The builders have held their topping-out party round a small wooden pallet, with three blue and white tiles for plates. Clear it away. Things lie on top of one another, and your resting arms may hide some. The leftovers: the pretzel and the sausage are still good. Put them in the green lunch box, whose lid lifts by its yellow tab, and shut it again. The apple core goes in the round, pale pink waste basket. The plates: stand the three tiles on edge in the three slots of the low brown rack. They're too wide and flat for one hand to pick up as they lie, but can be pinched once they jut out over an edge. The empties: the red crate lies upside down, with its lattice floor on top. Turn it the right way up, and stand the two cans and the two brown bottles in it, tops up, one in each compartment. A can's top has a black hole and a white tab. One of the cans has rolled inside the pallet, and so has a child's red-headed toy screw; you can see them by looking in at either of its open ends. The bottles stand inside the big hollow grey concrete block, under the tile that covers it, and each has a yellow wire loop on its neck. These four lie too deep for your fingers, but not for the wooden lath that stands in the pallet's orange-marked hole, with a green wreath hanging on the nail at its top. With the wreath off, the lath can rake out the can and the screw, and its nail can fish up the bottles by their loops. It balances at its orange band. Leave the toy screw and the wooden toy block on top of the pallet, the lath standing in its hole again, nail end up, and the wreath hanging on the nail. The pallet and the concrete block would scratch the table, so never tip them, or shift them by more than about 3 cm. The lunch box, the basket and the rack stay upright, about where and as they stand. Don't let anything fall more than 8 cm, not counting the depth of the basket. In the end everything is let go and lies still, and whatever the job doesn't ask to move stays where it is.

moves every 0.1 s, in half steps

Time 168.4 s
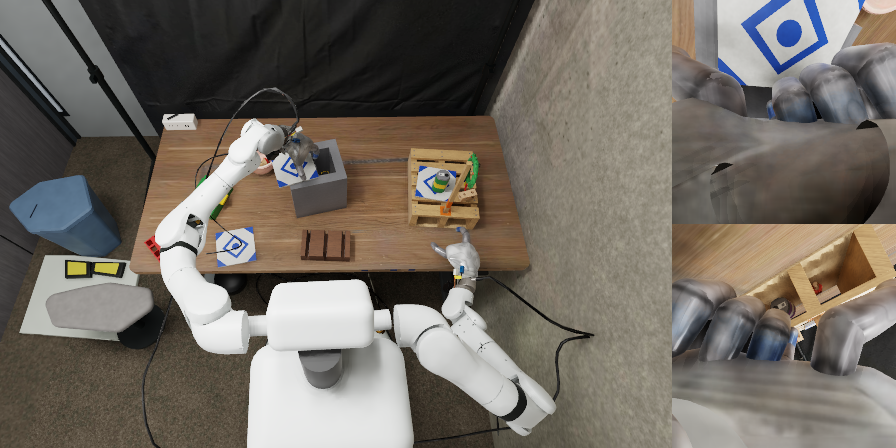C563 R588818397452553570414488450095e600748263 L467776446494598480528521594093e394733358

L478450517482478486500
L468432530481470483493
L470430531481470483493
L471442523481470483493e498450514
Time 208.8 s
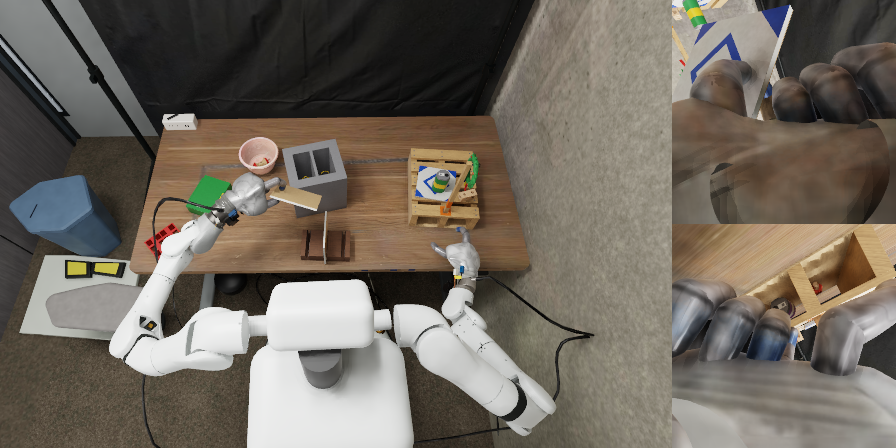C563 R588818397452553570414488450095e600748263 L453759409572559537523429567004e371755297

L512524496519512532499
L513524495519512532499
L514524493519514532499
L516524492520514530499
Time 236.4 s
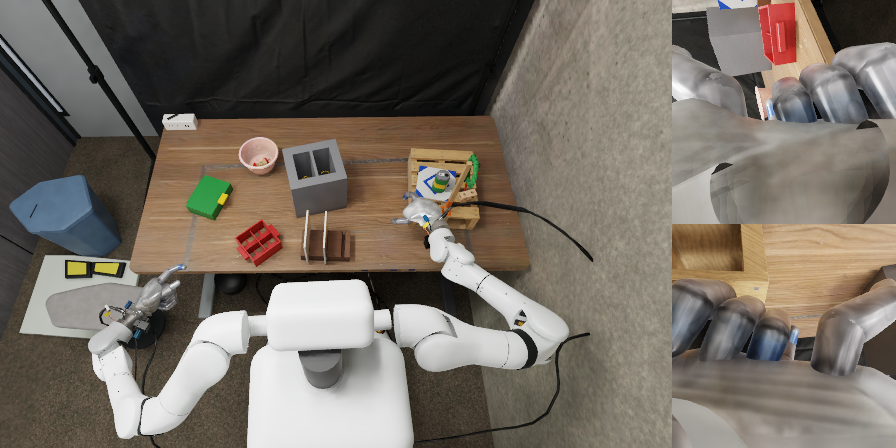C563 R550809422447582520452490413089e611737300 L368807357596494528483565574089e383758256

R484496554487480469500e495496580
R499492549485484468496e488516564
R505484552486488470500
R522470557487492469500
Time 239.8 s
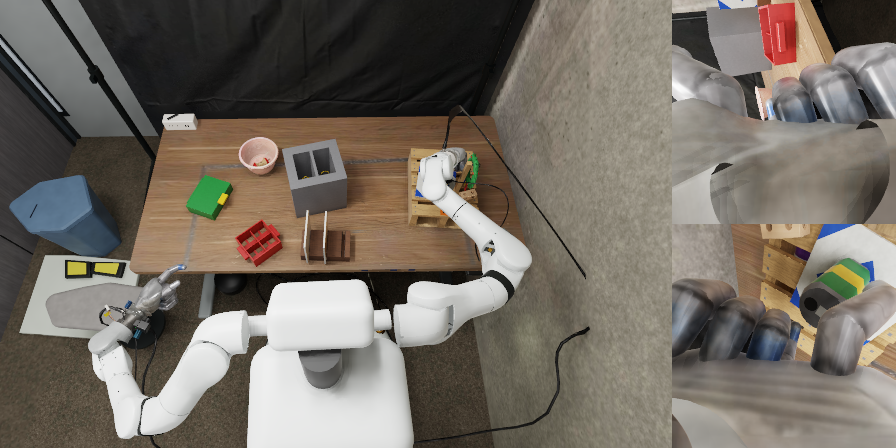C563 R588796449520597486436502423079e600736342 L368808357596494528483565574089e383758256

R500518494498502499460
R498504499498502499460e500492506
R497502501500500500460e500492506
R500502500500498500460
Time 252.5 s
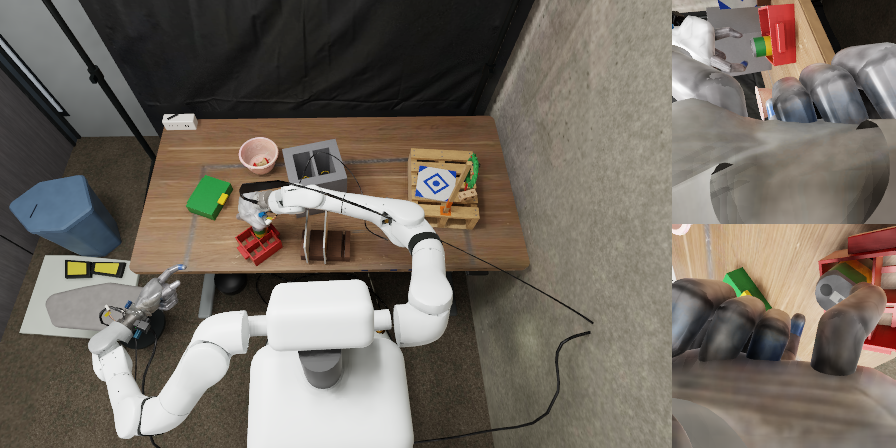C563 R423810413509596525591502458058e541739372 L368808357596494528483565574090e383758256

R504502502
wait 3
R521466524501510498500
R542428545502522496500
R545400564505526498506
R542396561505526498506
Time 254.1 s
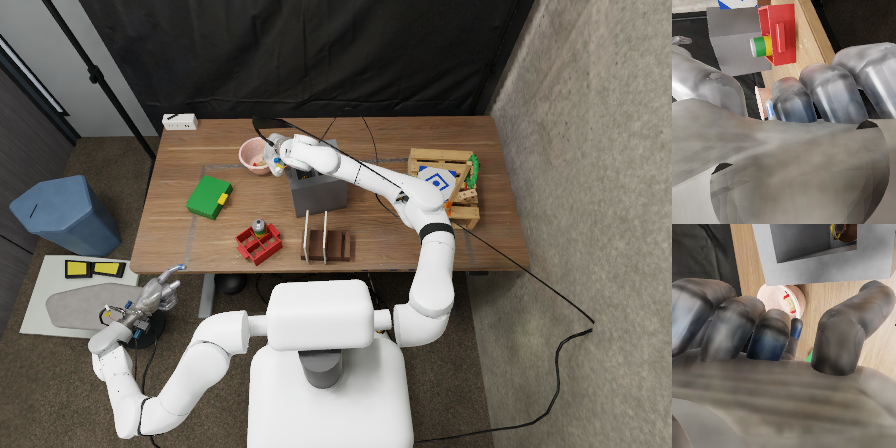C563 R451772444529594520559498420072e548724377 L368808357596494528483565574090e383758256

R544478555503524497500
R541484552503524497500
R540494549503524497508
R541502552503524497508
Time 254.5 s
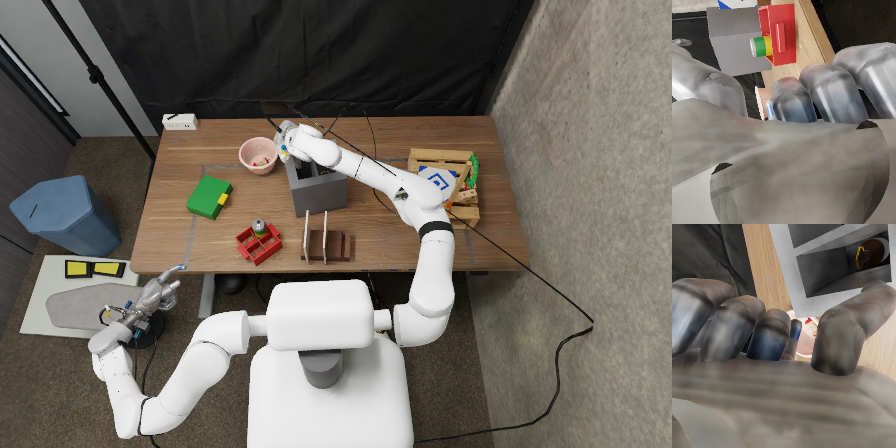C563 R460769454534593516545499411077e547722377 L368808357596494528483565574090e383758256

R544510551502524494500
R529508534502516496500e492484503
R523506527502512496505e492482503
R525504530503512497505
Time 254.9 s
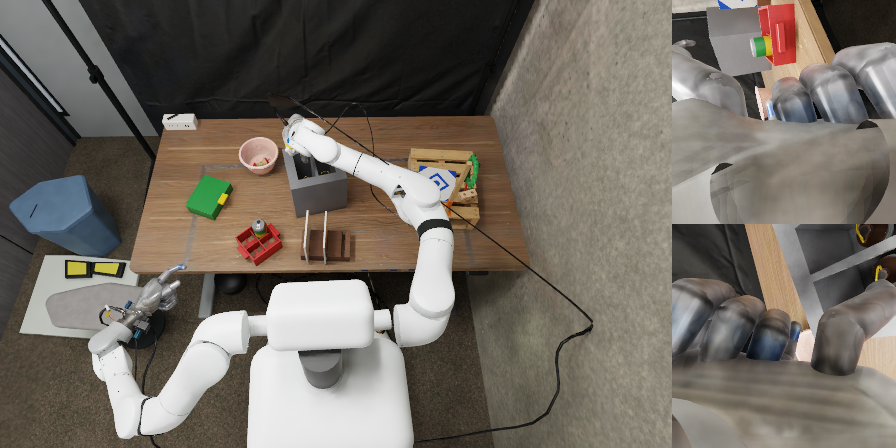C563 R466771461538592513534499406082e546720378 L368808357596494528483565574090e383758256

R525506530503514497500
R518506520501510498500
R511504515501508498500
R512502514501506498500
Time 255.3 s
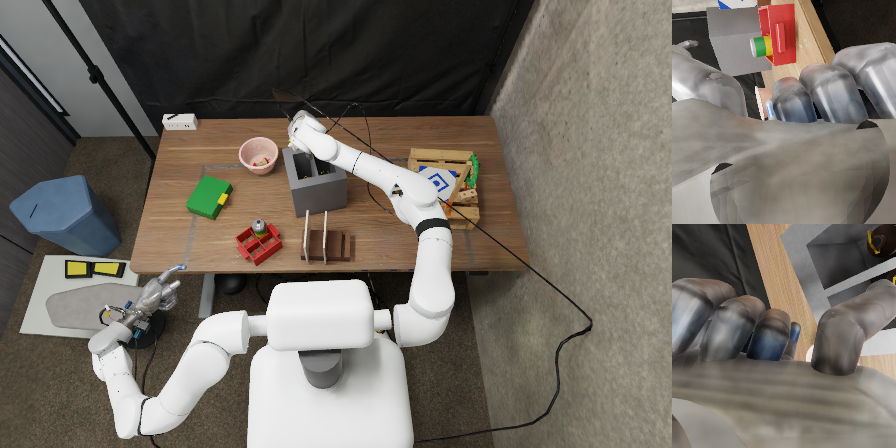C563 R470772466540591511527500404083e544719378 L368808357596494528483565574090e383758256

R508502512501504498500
R508502512501506498500e495484502
R506502511e495484502
R508500512503504497500
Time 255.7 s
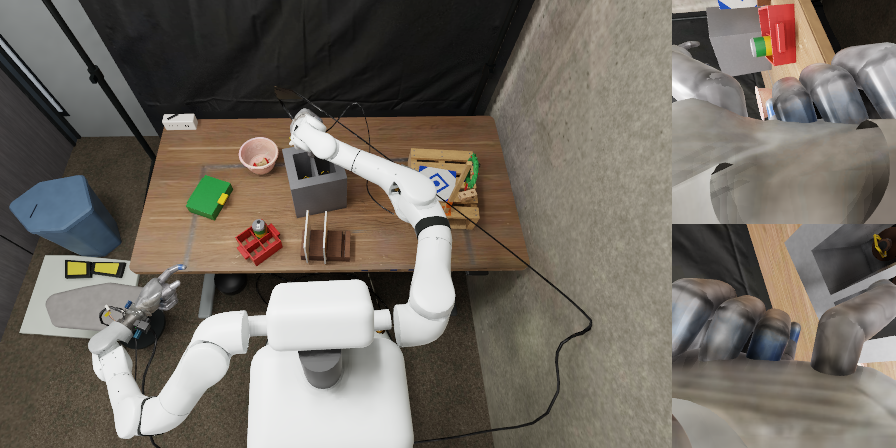C563 R472772468541591510524500403083e543718378 L368808357596494528483565574090e383758256

R506502507
hold
hold
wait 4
R528508510497510501500
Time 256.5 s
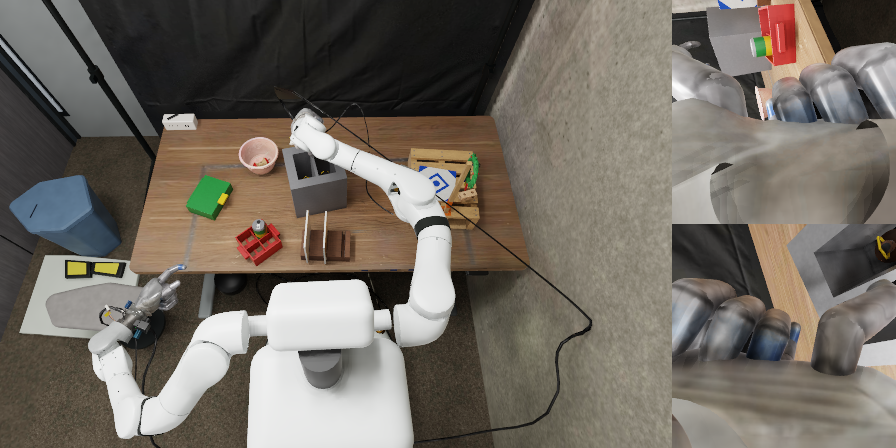C563 R473773469541591510522500403083e543718378 L368808357596494528483565574090e383758256

R556514517497518503500
R574520520494522504500
R553514513496516505500
R548514514496516505500
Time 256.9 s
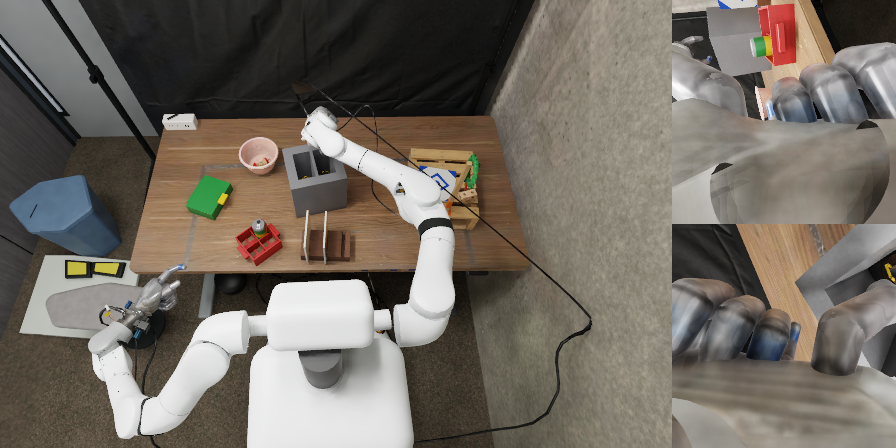C563 R484775472540592503510498401083e546719378 L368808357596494528483565574090e383758256

R559516516496518505500
R574520520494522504500
R553514513497516503500e513490501
R549514512497516503500e511490500
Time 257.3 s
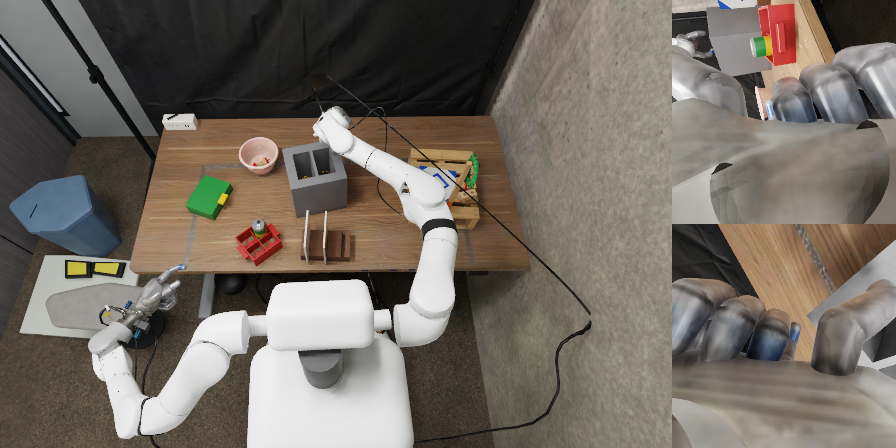C563 R494779474537593495499495400083e549719378 L368808357596494528483565574090e383758256

R562512517497520501500
R577518519495524502500
R554516511497516503500
R552516511497516503500
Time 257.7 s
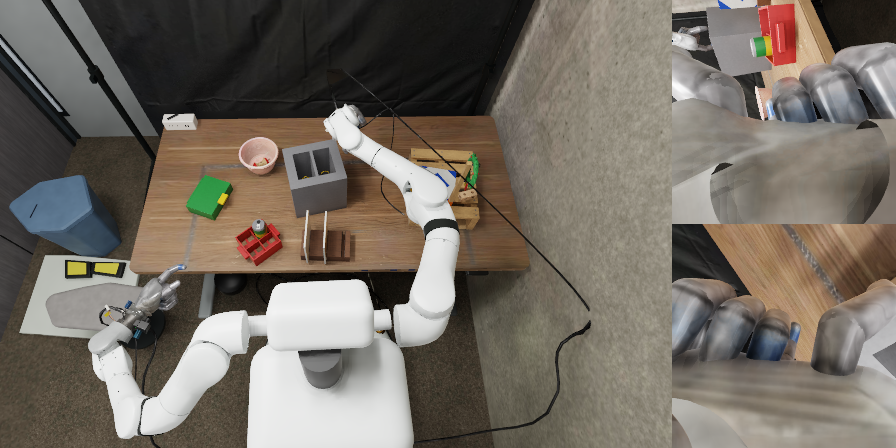C563 R506781478536593488485493401083e551719378 L368808357596494528483565574090e383758256

R560518512496520505500
R574522513496524505500
R553516509497516503500
R550518505497516503505
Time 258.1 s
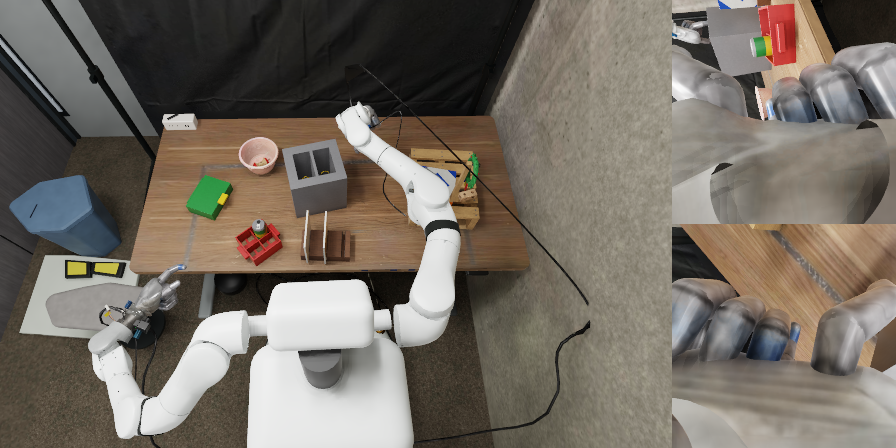C563 R518785480532593482473491404084e552720377 L368808357596494528483565574090e383758256

R559520505496520505505
R573524506494524504500e502494501
R556518506497518503500e499490502
R559510505498518499500
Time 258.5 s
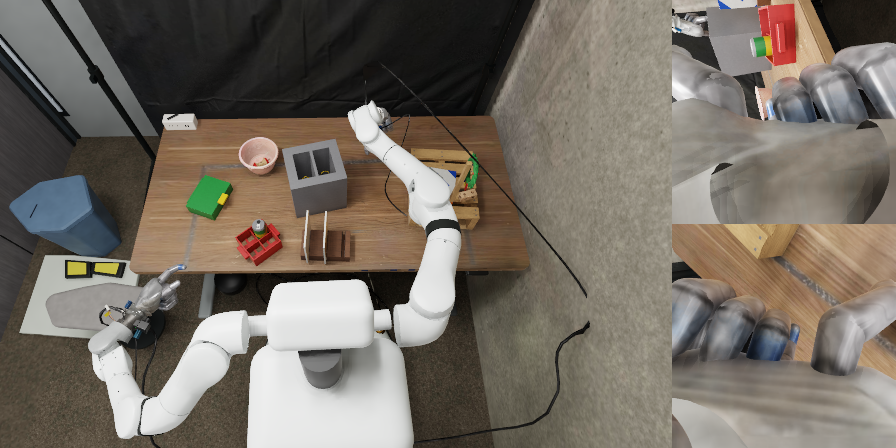C563 R529789480526593475461487409087e552720377 L368808357596494528483565574090e383758256

R563516500497522501500
R575522496497526503500
R545518495497516503500
R546514489497518503500
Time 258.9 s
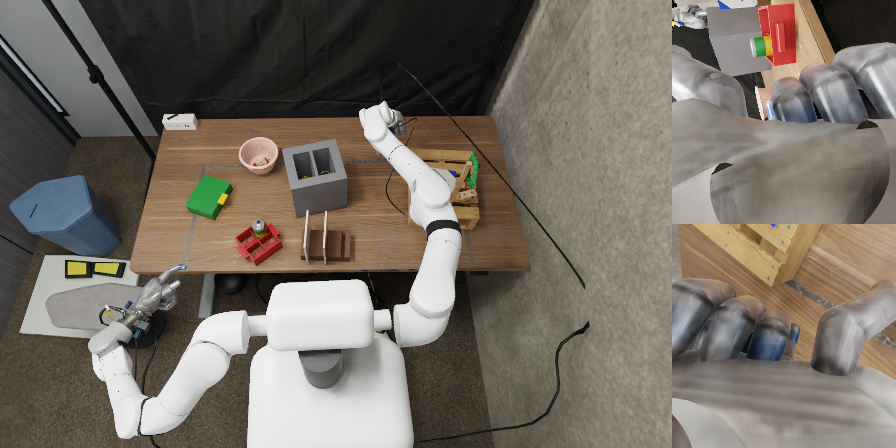C563 R540792480522593470449485415087e553721377 L368808357596494528483565574090e383758256

R557514482496522505500
R571520480496526505500
R572518471496528505500
R563516463496528505500
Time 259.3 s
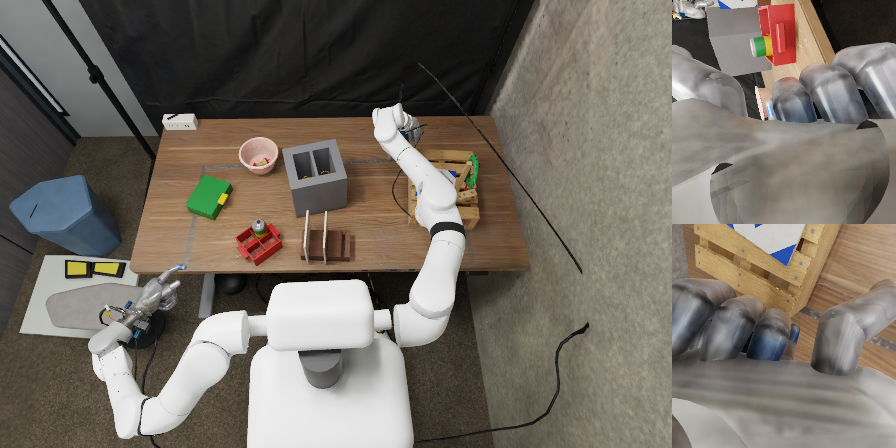C563 R553795475513593465435481427087e557722376 L368808357596494528483565574090e383758256

R561516462496526505500
R535510478497514503500
R536510476497516503500e524488495
R547512465498522504500e531486493
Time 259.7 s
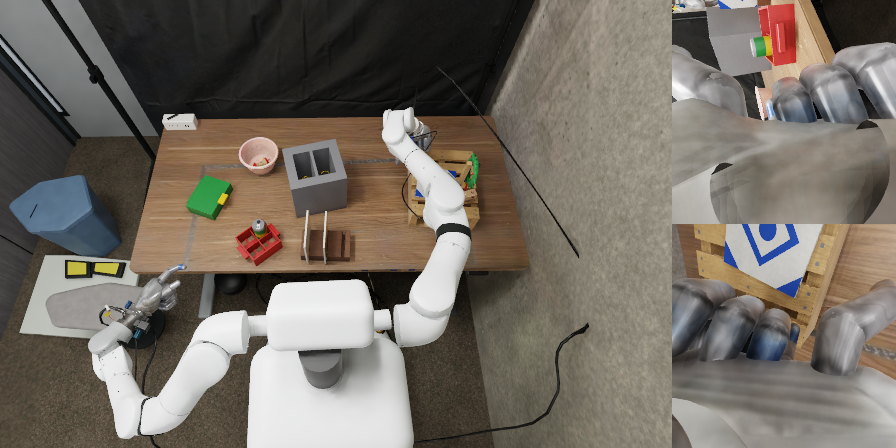C563 R559797470506592461427477435087e561722375 L368808357596494528483565574090e383758256

R572508463498526499500
R544506477498514499500
R536508476497514501505
R548512468498522504505
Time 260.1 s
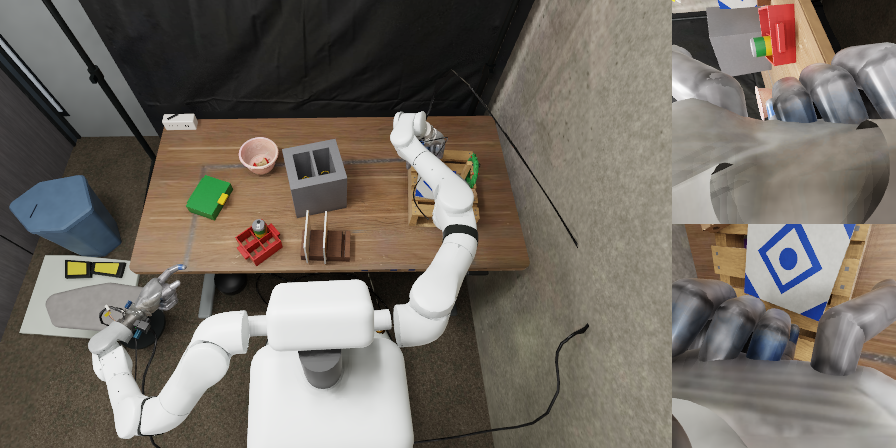C563 R571798463499592460418477448090e567721373 L368808357596494528483565574090e383758256

R564516460496528505500
R563518459496528505500e525490491
R561516462498528504500e522488494
R569508470499524497500
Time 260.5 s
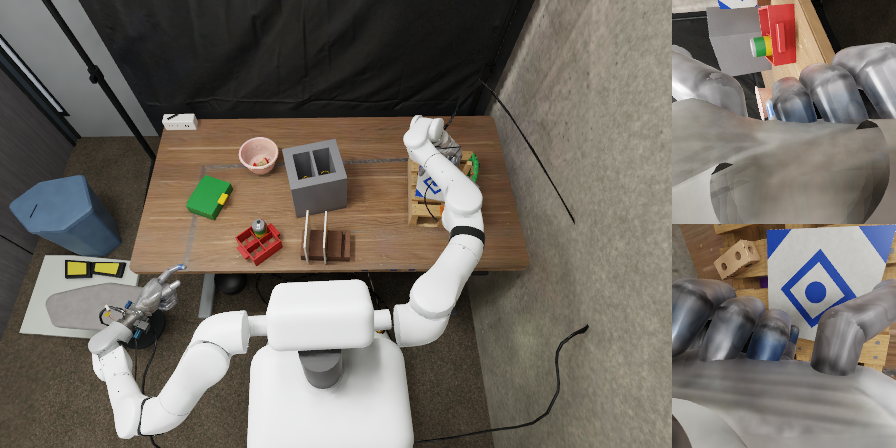C563 R584802456489590459410473465091e572720372 L368808357596494528483565574090e383758256

R543506481498514499500
R531508483499512502500
R530508480499514502500
R532508481499514502500e507492499
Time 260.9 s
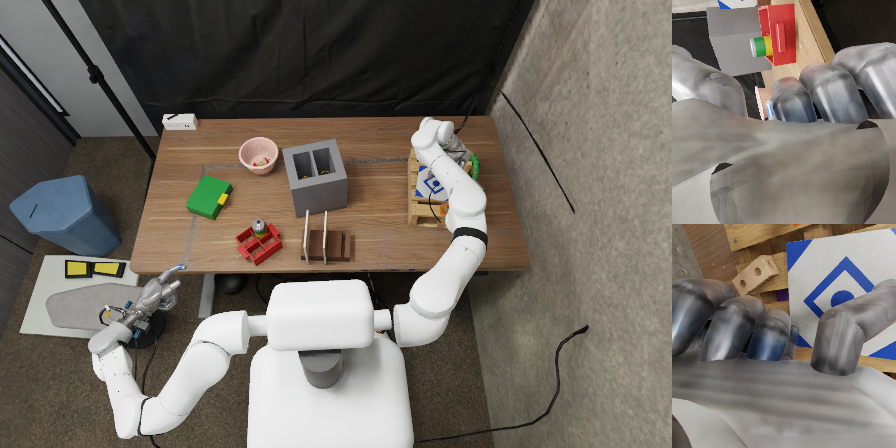C563 R590803452484590460407472474091e574720371 L368808357596494528483565574090e383758256

R523506486498510504500e502488501
R528500490498508499500
R525500493500508500500
R516504492500506500500
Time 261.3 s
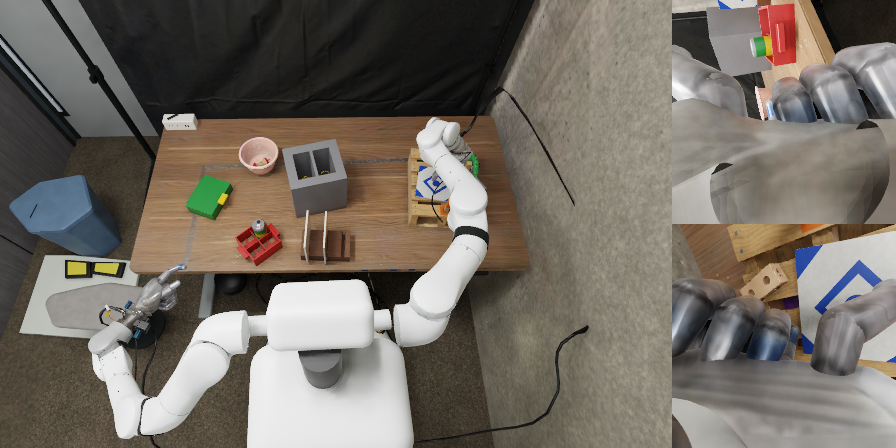C563 R594804450481590460406471479091e575719371 L368808357596494528483565574090e383758256

R515504491500506500500
R515504491500506500500
R514506493499506502500
R509504493e497490503
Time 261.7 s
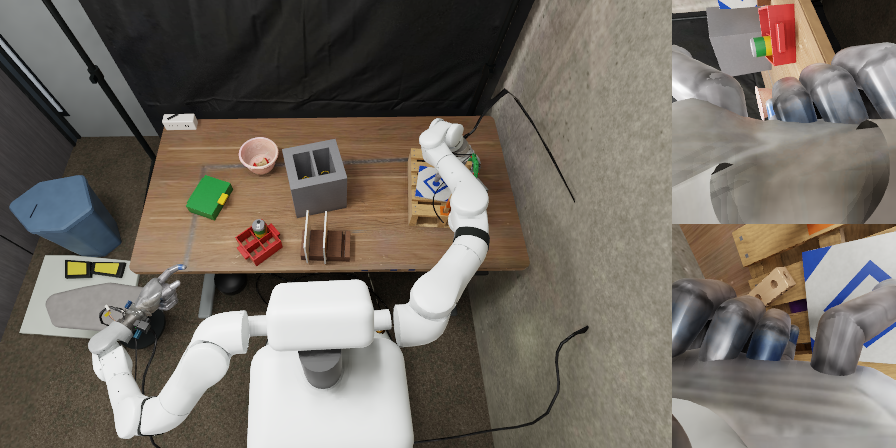C563 R596805448479589460406471483091e575719370 L368808357596494528483565574090e383758256

R503502497e497490503
R506494502
hold
hold
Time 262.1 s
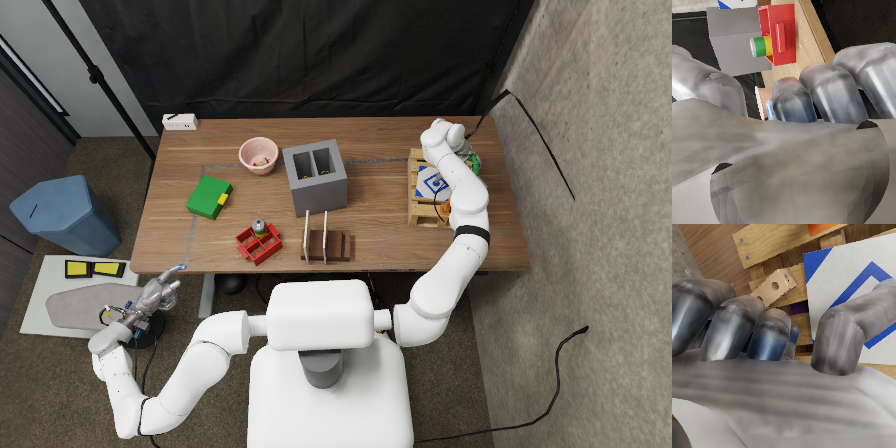C563 R596804448479589460406471484091e575718371 L368808357596494528483565574090e383758256

hold
R500506500
R499512502
R498518499
R498518499
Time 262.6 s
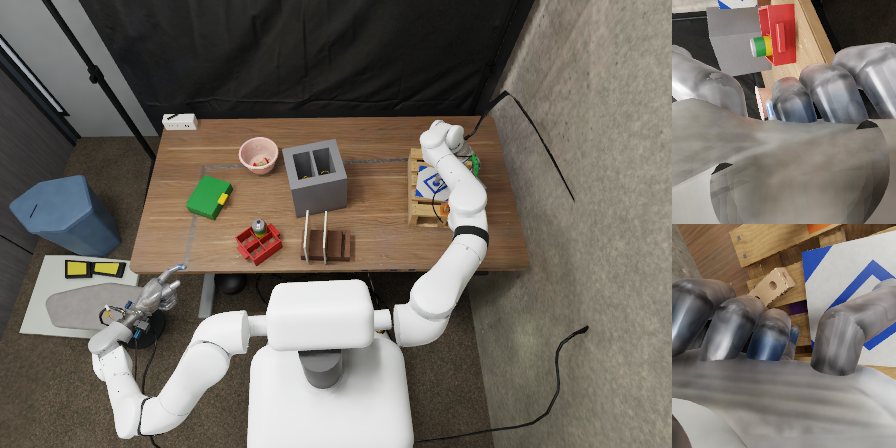C563 R597806449480590461406471483091e574719371 L368808357596494528483565574090e383758256

R498518499
R497518501
R498514499
R498512499
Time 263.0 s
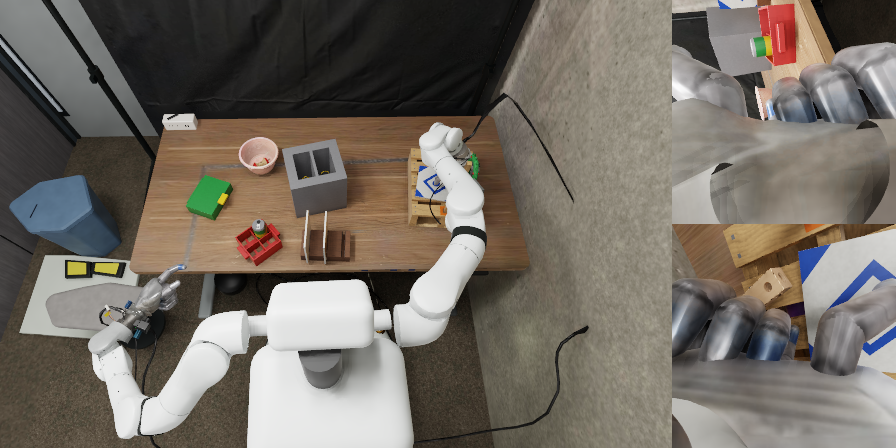C563 R597809449480590460406471483091e573721371 L368808357596494528483565574090e383758256

R498510499
R498510499
R498510499e491496505
R498510499e491496505
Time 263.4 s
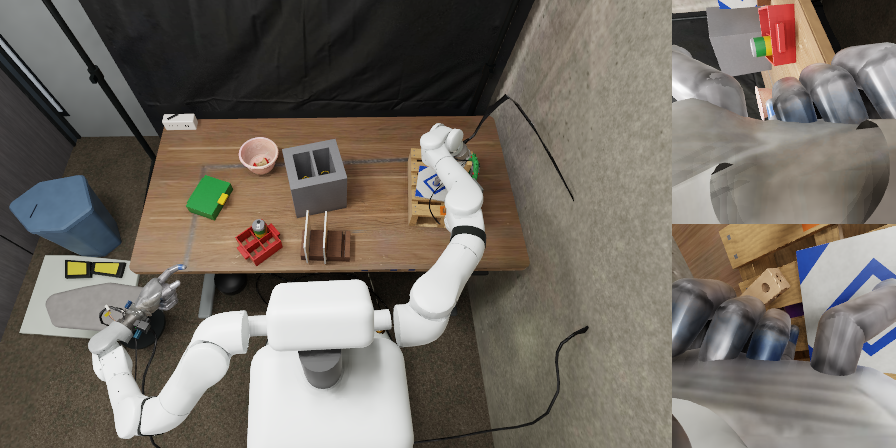C563 R597810449478590461406471484091e573720371 L368808357596494528483565574090e383758256

R500500500500500500500
hold
R500500500
R501500498
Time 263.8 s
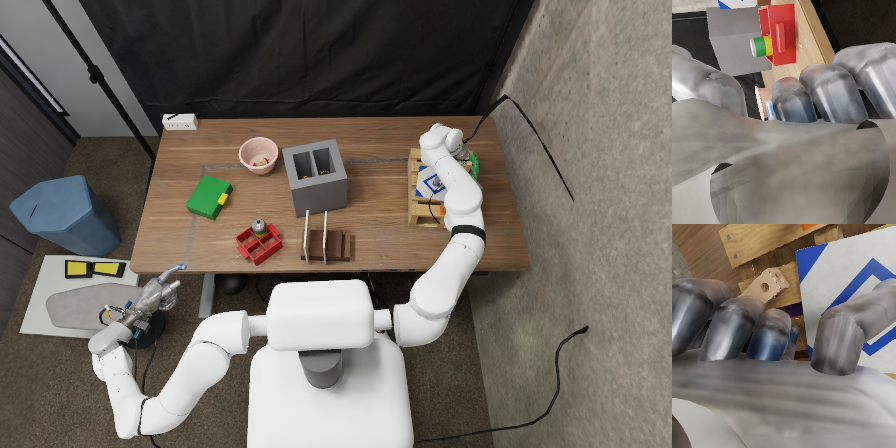C563 R596810449479590461406471484091e572720371 L368808357596494528483565574090e383758256

hold
hold
hold
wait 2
R494502500
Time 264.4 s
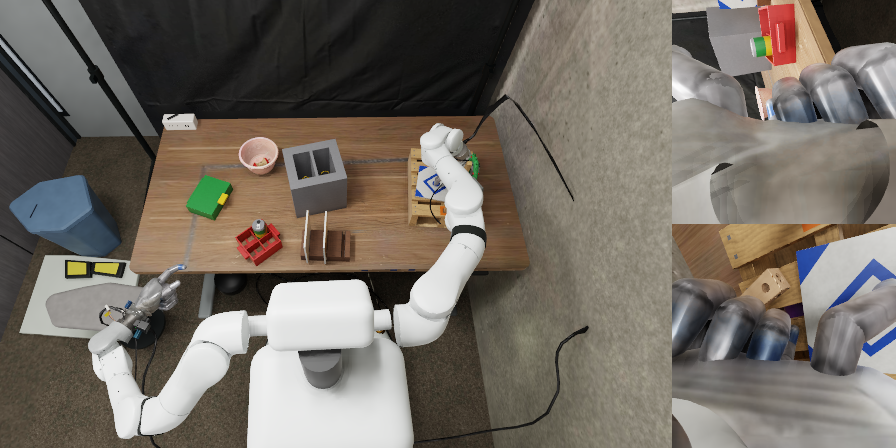C563 R597810449478590461406470484091e572720371 L368808357596494528483565574090e383758256

R487504501
R471504501
R458504502
R449504503
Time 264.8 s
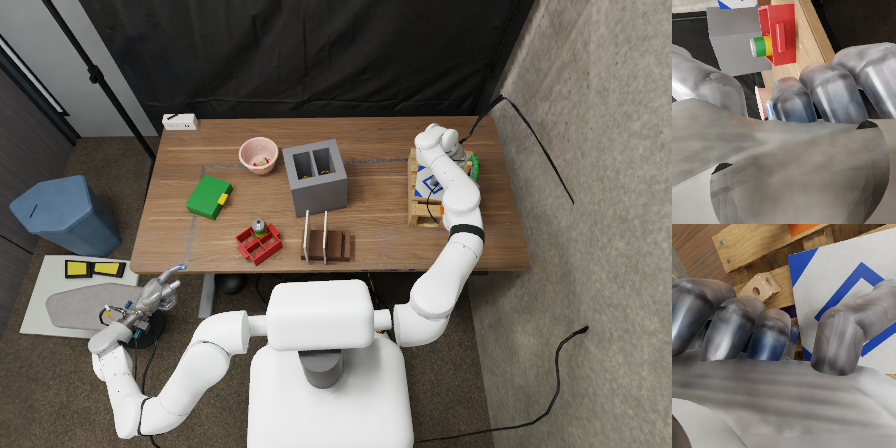C563 R593810449479590462405471485091e571720372 L368808357596494528483565574090e383758256

R446504504
R447504502
R447504502
R447504502
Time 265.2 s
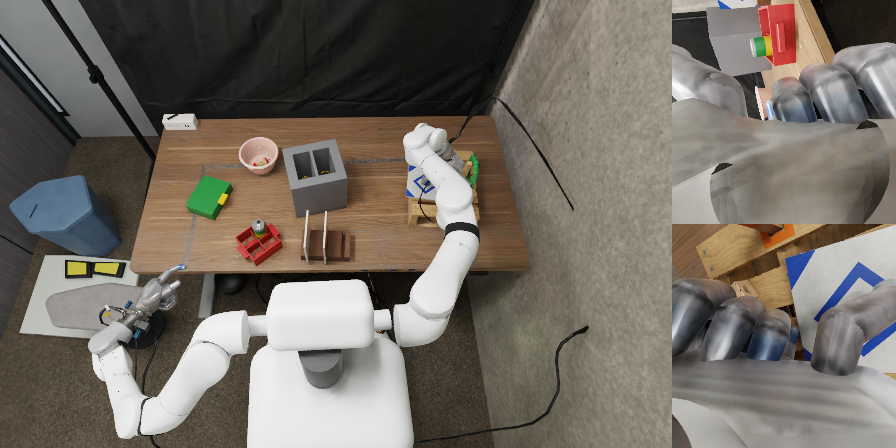C563 R584810450479590462405471485091e567720374 L368808357596494528483565574090e383758256

R447504502
R464504498
R482504497
R490504498
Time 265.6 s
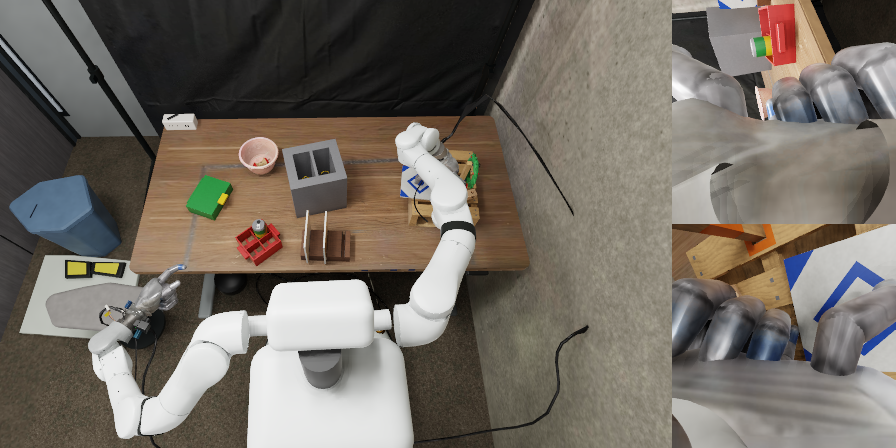C563 R579810450479590462405471484091e565720374 L368808357596494528483565574090e383758256

R494474498
R499444497
R505452504
R506478507e502478501
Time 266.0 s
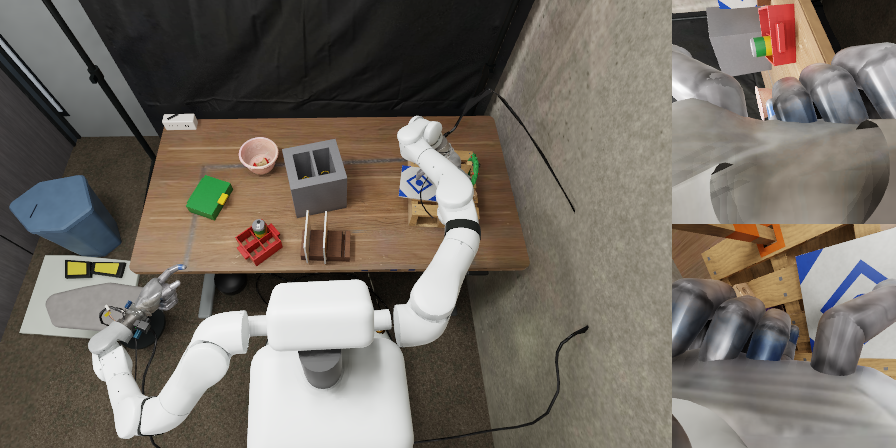C563 R579803450478589461406470485091e567716374 L368808357596494528483565574090e383758256

Re497490503
R502496501
hold
hold
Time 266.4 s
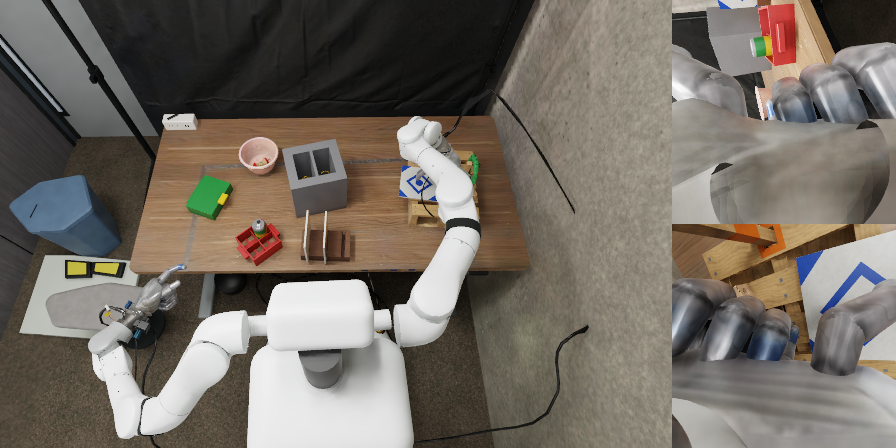C563 R579803450479590461406470484091e567714374 L368808357596494528483565574090e383758256

hold
hold
R483504521501492513500
R466506540503484525500
R465506542508478523500
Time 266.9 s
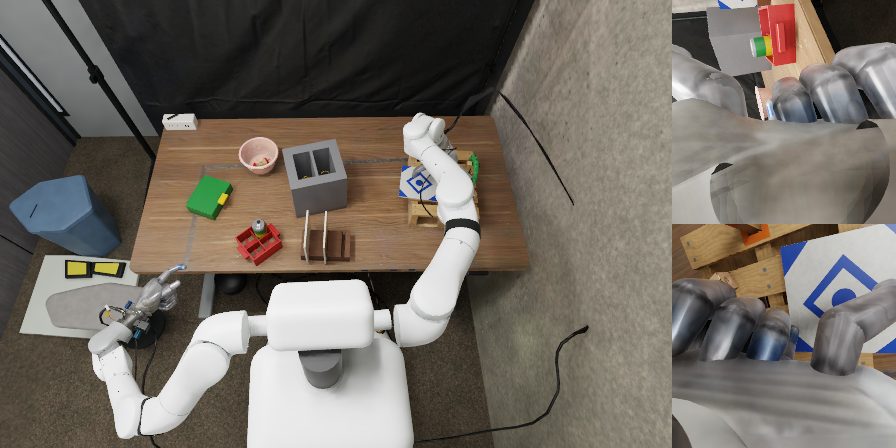C563 R575804455473588460411462476091e568715374 L368808357596494528483565574090e383758256

R468506536512474518500
R469506528515472511500
R471506523517472505500
R476504512512480503500
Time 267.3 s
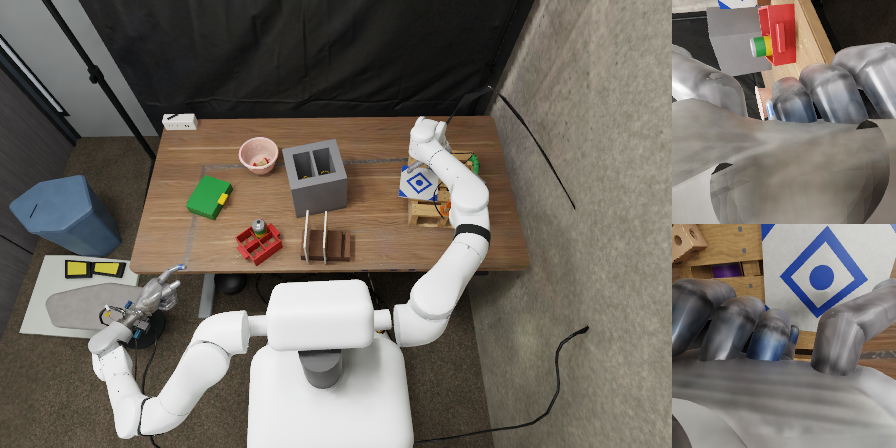C563 R571804460474590465418460458092e575715371 L368808357596494528483565574090e383758256

R479504509511480500500
R482504512513478499500
R485504511513480499500
R490504504506488500500
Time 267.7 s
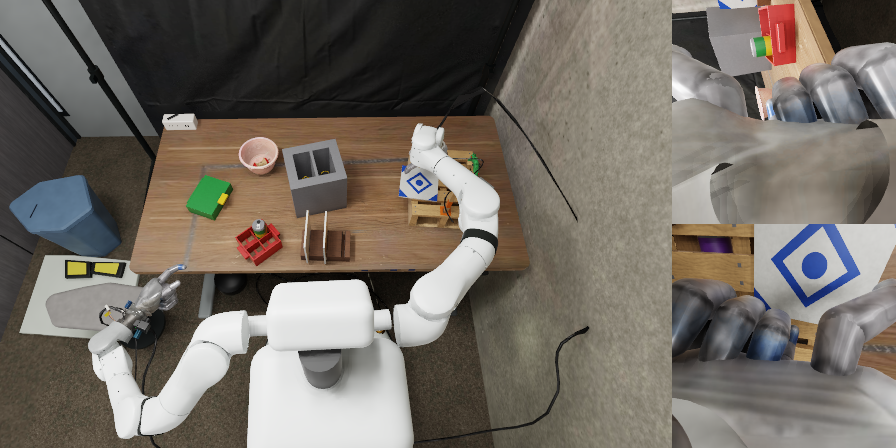C563 R568805463479593470425465444092e581716367 L368808357596494528483565574090e383758256

R490502504506488500500
R490502509509486499500
R490504509512484498500
R485504509512484498500
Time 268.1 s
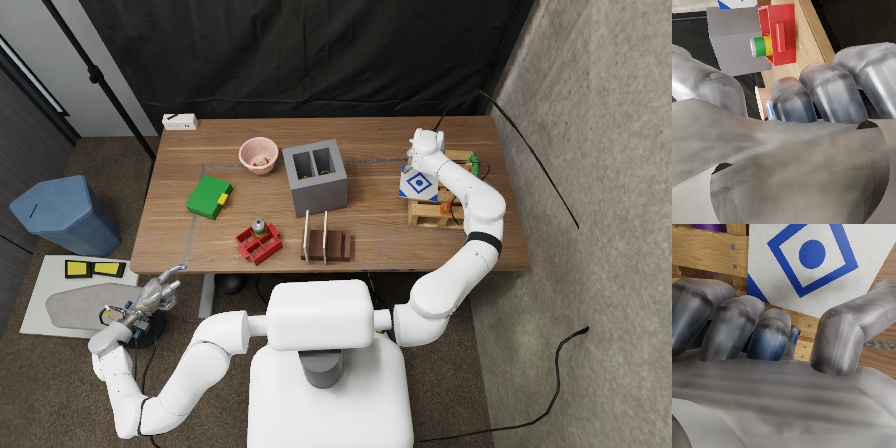C563 R566805465483595474431470435092e584717365 L368808357596494528483565574090e383758256

R490504502506490500500
R494502500
hold
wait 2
R498506499
